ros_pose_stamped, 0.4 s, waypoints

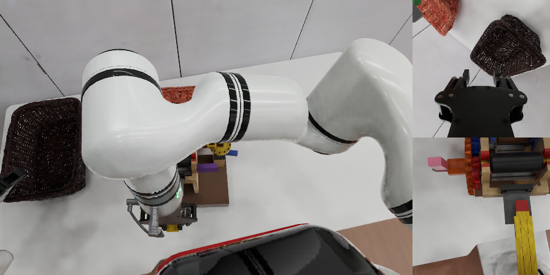R 209 77 292, -8 1 -100, -17 -98 0, 19. L 353 368 267, 69 -17 -70, -33 79 -52, 41. Camera 112 38 792, 44 -10 -89, -21 -98 0
right_pose: {position: {x: 0.2091, y: 0.0774, z: 0.2918}, orientation: {x: -0.995, y: 0.087, z: 0.042, w: 0.004}}
right_gripper: {position: 0.0195}
left_pose: {position: {x: 0.3534, y: 0.3679, z: 0.2666}, orientation: {x: -0.261, y: 0.884, z: -0.196, w: 0.335}}
left_gripper: {position: 0.0415}

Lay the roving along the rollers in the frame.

right_pose: {position: {x: 0.2109, y: 0.0788, z: 0.2869}, orientation: {x: -0.995, y: 0.085, z: 0.043, w: 0.006}}
right_gripper: {position: 0.0000}
left_pose: {position: {x: 0.3532, y: 0.3679, z: 0.2665}, orientation: {x: -0.261, y: 0.884, z: -0.197, w: 0.335}}
left_gripper: {position: 0.0418}
